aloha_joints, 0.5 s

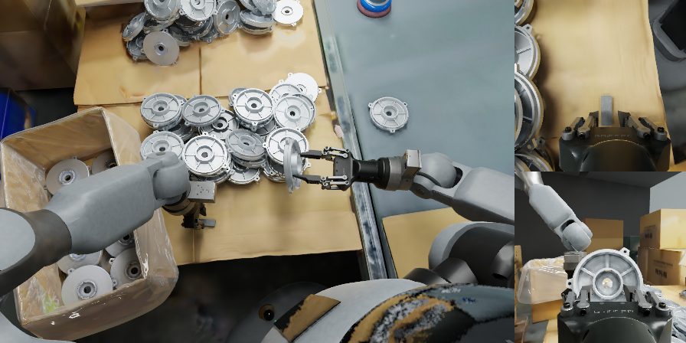R joints -124 34 48 117 49 26 -35, 327 -208 242, 66 75 0, 75 -66 0, 49. L joints 147 76 -72 -90 -41 15 41, 405 24 36, -9 -11 -99, -78 63 0, 31. Camera 116 54 983, 31 -22 -92, -58 -82 0
[2.557, 1.325, -1.252, -1.579, -0.723, 0.258, 0.717, 0.31, -2.158, 0.601, 0.840, 2.044, 0.849, 0.460, -0.618, 0.48]

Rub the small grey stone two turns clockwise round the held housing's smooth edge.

[2.623, 1.320, -1.298, -1.559, -0.674, 0.293, 0.729, 0.29, -2.158, 0.601, 0.840, 2.044, 0.849, 0.460, -0.618, 0.05]
